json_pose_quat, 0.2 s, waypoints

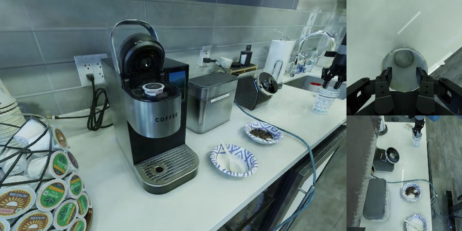R 593 -495 152, 1 -1 -100, -67 -74 0, 42. Camera 332 640 435, 73 -47 -49, -54 -84 1
{"arm": {"position": [0.593, -0.495, 0.152], "rotation": [0.003, 0.934, -0.357, 0.005], "gripper": 0.042}}

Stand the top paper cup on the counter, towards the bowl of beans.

{"arm": {"position": [0.592, -0.495, 0.143], "rotation": [0.002, 0.934, -0.357, 0.002]}}
